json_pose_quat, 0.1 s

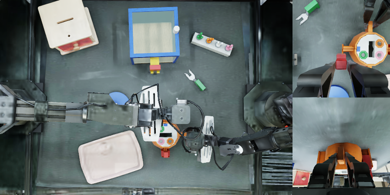R -93 -144 46, 6 65 -76, -100 10 0, 12. L -12 -45 153, 1 -36 -93, -100 -3 0, 18. Camera 0 -2 870, 5 0 -100, 1 -100 0
{"right": {"position": [-0.093, -0.144, 0.046], "rotation": [0.257, -0.631, 0.694, 0.234], "gripper": 0.012}, "left": {"position": [-0.012, -0.045, 0.153], "rotation": [0.129, 0.705, -0.684, 0.133], "gripper": 0.018}}

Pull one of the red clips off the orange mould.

{"right": {"position": [-0.093, -0.144, 0.047], "rotation": [0.257, -0.631, 0.693, 0.234], "gripper": 0.000}, "left": {"position": [0.014, -0.005, 0.103], "rotation": [0.125, 0.712, -0.678, 0.130], "gripper": 0.000}}
